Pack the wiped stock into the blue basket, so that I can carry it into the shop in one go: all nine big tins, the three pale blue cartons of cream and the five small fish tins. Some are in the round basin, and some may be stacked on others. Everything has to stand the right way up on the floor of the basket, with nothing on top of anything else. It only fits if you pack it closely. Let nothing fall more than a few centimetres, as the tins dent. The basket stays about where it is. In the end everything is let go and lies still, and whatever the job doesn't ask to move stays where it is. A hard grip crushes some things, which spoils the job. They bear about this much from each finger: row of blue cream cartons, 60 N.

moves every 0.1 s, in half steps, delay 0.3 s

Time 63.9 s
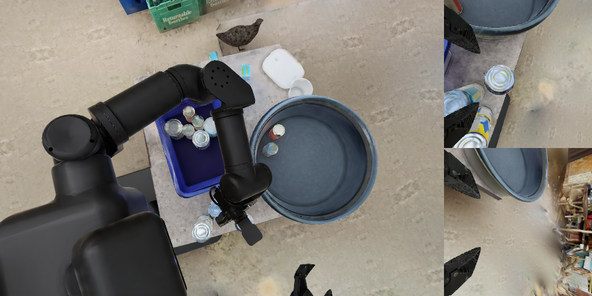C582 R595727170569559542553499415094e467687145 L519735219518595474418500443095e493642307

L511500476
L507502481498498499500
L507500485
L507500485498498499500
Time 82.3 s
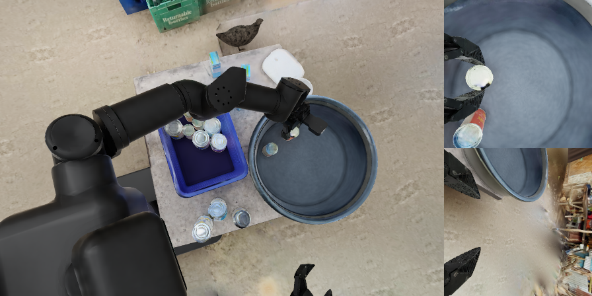C582 R595727170569559542553499415094e467687145 L579759300525594477433500426050e494649299

hold
L502476501
L502454501
L500422500500506500490
L494404494500512500490
L479394489499514497490
L464392486499516497490
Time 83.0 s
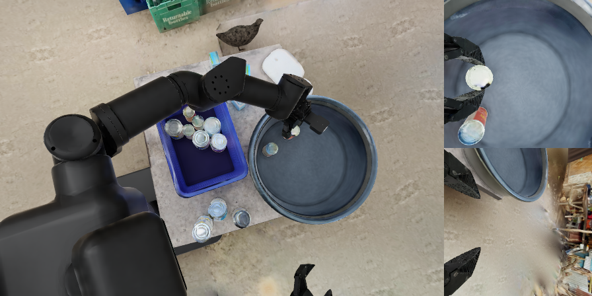C582 R595727170569559542553499415094e467687145 L578755301525594477433500426050e493646304

L442404480500518500490
L432414473500518500490
L432436473500516500490
L439452480500512500490
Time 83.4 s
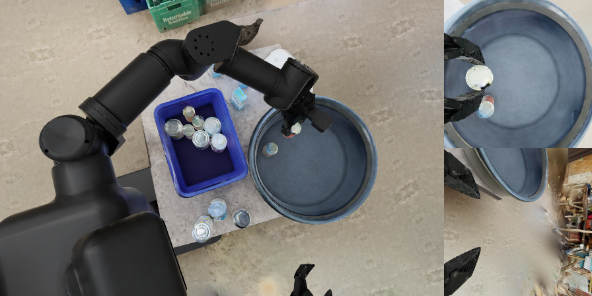C582 R595727170569559542553499415094e467687145 L573736299523594474426500432050e486633320

L440464479500510500490
L442468480500510500490
L440472479500510500490
L439476480500510500490
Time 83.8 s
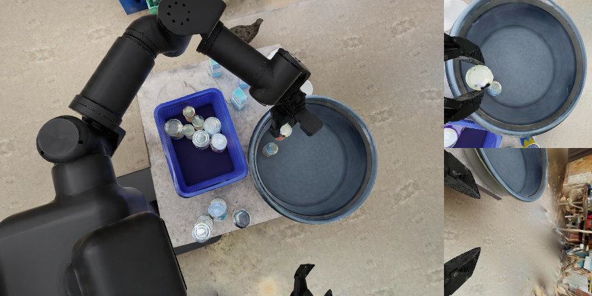C582 R595727170569559542553499415094e467687145 L559722294520594472419499441050e475623331

L435482480500510500490
L435484480500510500490
L436486478500512500490
L437488479501512498490
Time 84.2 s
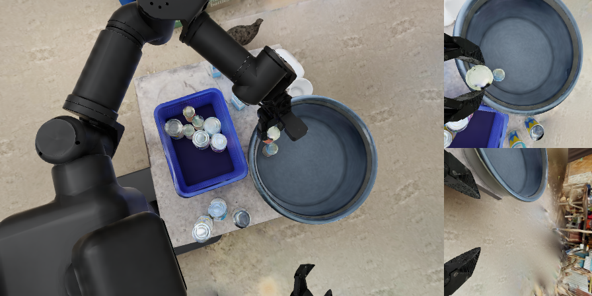C582 R595727170569559542553499415094e467687145 L548717290518594471415499447050e468619335

L435492480500510500490
L433496479500510500490
L433498479500510500490
L433500479500510500490
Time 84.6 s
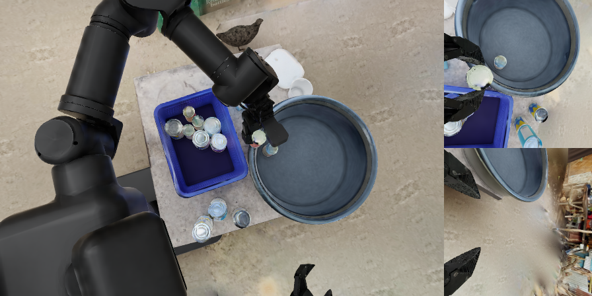C582 R595727170569559542553499415094e467687145 L535714286516594469412500453050e459617339

L435504480500510500490
L433506479502510501490
L433512479502510501490
L434514477500510500490
